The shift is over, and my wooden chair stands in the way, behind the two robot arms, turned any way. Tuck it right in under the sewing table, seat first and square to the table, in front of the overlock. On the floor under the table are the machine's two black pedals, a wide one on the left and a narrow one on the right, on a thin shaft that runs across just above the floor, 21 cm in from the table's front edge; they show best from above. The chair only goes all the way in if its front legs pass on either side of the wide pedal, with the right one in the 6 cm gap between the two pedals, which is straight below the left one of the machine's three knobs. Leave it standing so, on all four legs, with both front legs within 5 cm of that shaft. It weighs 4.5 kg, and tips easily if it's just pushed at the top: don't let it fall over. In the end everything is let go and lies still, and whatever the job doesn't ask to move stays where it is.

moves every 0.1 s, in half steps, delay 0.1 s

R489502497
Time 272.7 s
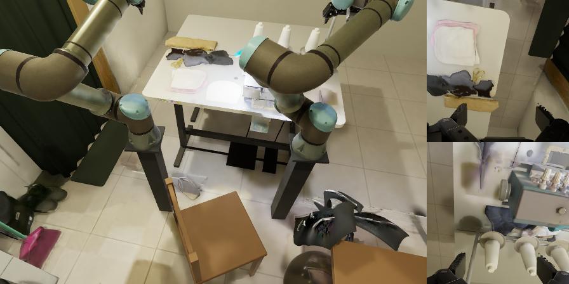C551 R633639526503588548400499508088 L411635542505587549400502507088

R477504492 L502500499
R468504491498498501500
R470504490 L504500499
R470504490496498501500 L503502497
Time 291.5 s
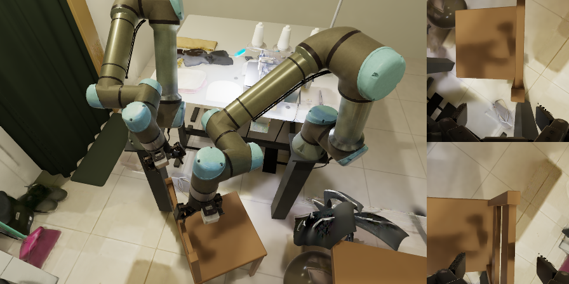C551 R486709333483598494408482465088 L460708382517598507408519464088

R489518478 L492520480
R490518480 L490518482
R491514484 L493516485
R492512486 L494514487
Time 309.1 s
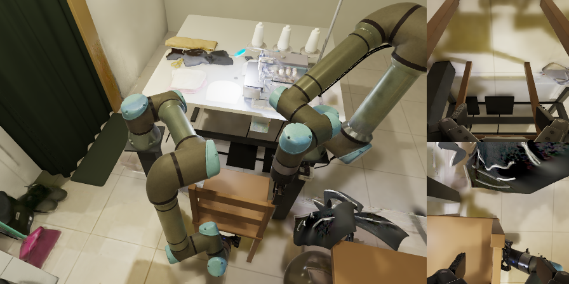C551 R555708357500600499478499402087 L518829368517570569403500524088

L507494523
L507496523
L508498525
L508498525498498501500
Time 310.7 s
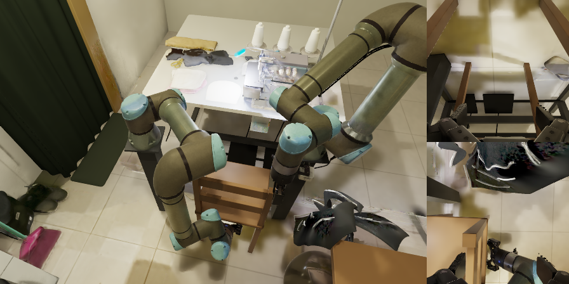C551 R555708357500600499478499402087 L521829382516571568403500523088

L503498510
L503498511
L503498510
L502498508
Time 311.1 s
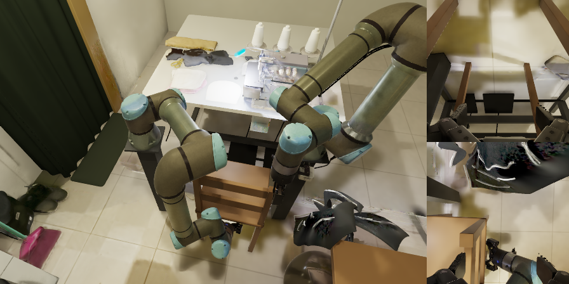C551 R555708357500600499478499402087 L521830383516571568403500523088

L502498508
L502498506
L502498506
L502498506
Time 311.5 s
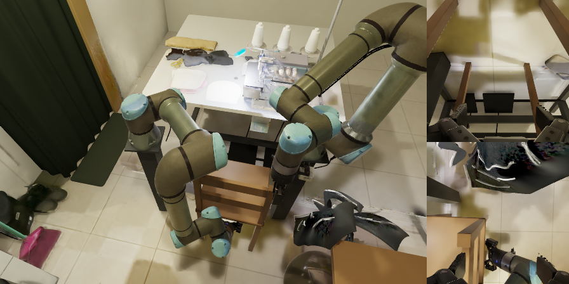C551 R555708357500600499478499402087 L521830384516571568403500523088

L502498508
L502496508
L502498508
L502498508
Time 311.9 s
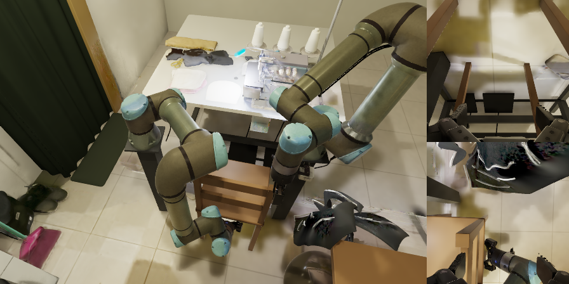C551 R555708357500600499478499402087 L521830386516571568403500523088

L504498505
L504498505
L502498508
L502498506
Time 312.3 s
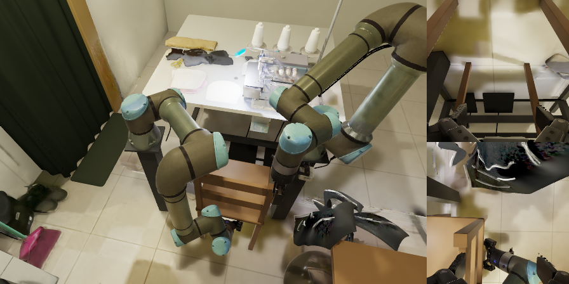C551 R555708357500600499478499402087 L522830386516571568403500523088

L502498506
hold
hold
L500500500
hold
L499500498
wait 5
L501500502
L502502506
L502502512
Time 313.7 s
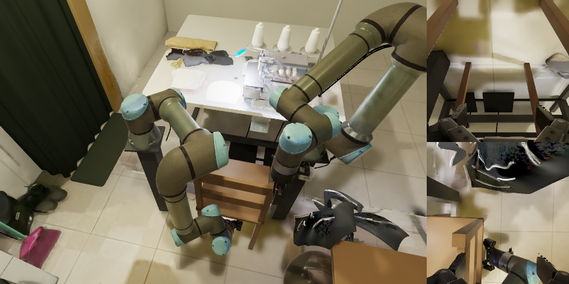C551 R555708357500600499478499402087 L522830387516571568403500523088

L503502518
L503498524
L504498526
L504496526
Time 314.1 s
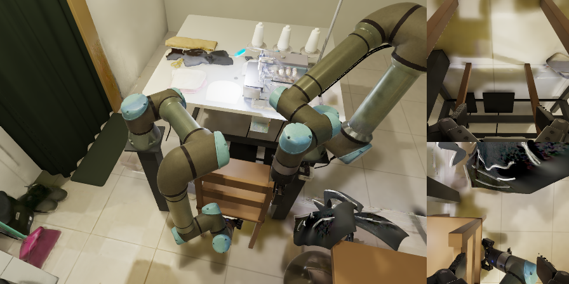C551 R555708357500600499478499402087 L522830390516571568403500523088

L504496526
L504494526
L504494526
L505494524
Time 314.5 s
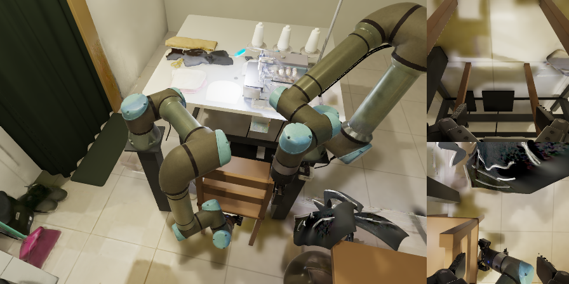C551 R555708357500600499478499402087 L523830394516571568403500523088

L506496525
L506496525500498500500
L506496525
L505494524
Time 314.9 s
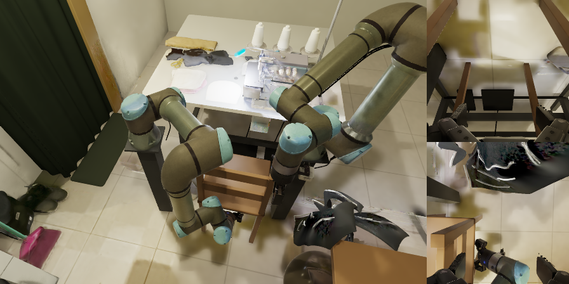C551 R555708357500600499478499402087 L523830398516571568403500522088

L505496524
L506496525
L508496527
L506496527
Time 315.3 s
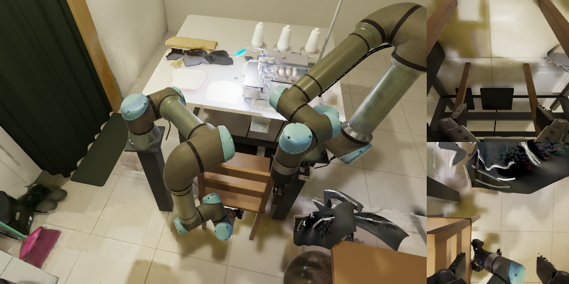C551 R555708357500600499478499402087 L524830402516571568403500522088

L506496527
L506496525
L506498527502498499500
L506498525
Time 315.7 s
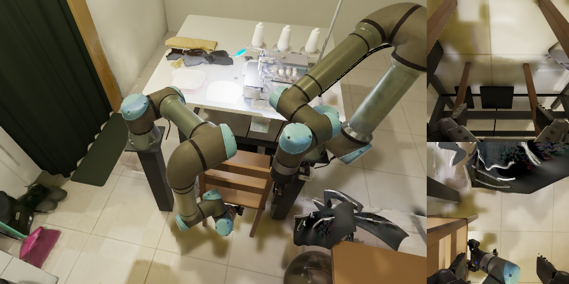C551 R555708357500600499478499402087 L525829407515571569402500522088

L504498528
L504498528
L503498530
L504500528
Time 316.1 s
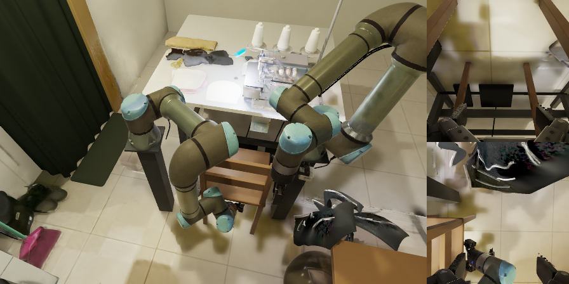C551 R555708357500600499478499402087 L526829411515571569402500521088

L503500530
L505500530
L503498530
L502498529
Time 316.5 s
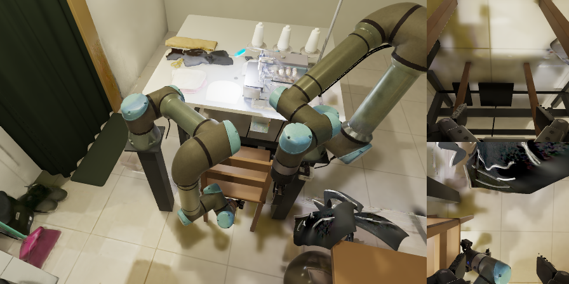C551 R555708357500600499478499402087 L526830415515571569402500521088

L502498529
L504498528
L504498528
L502498529
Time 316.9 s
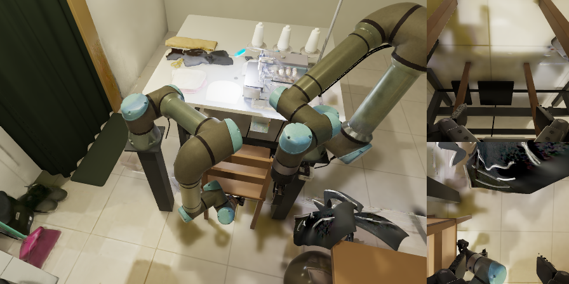C551 R555708357500600499478499402087 L527829420515571569402500521088

L502498529
L503500530
L502500529
L503500522
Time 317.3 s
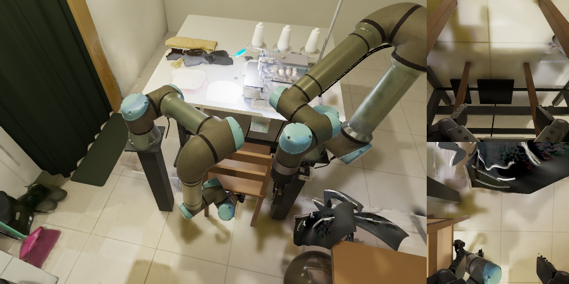C551 R555708357500600499478499402087 L527830424515571569402500521088

L502498520
L501498518
L502498520
L501498518
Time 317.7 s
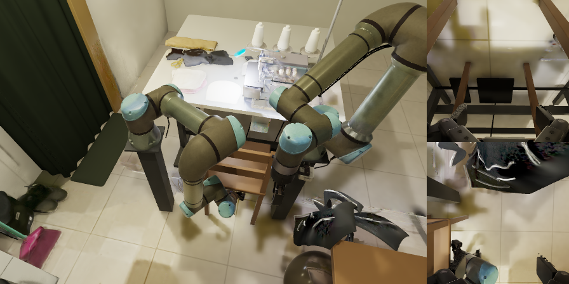C551 R555708357500600499478499402087 L528829427515571569402500521088

L501500518
L501500518
L503500518
L502500514
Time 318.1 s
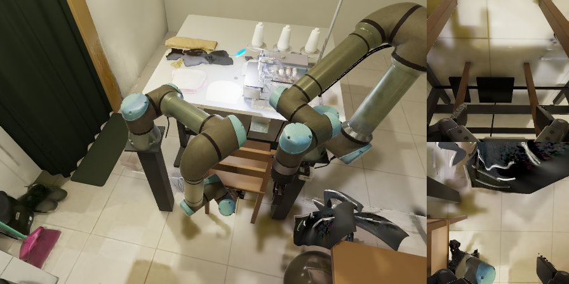C551 R555708357500600499478499402087 L528830429515571569402500521088

L502496514
L501492516
L501492516
L503494511
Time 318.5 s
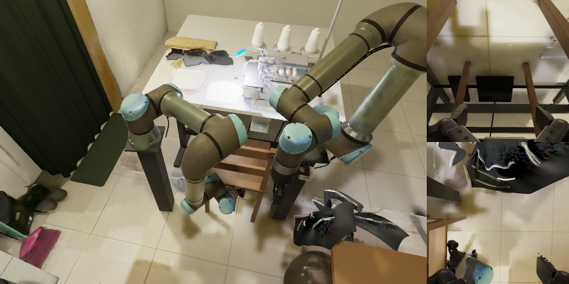C551 R555708357500600499478499402087 L528829432515571569402500521088

L504498507
L505500511
L503500511
L502500512
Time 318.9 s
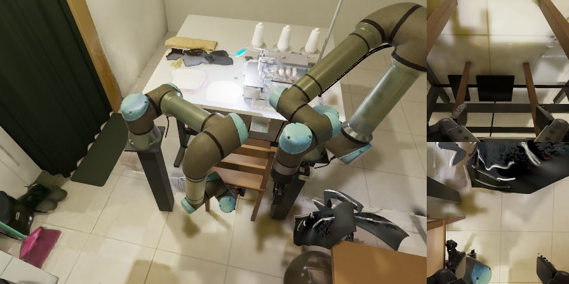C551 R555708357500600499478499402087 L529829433515571569402500521088

L501498510
L502500512
L501500510
L500500508
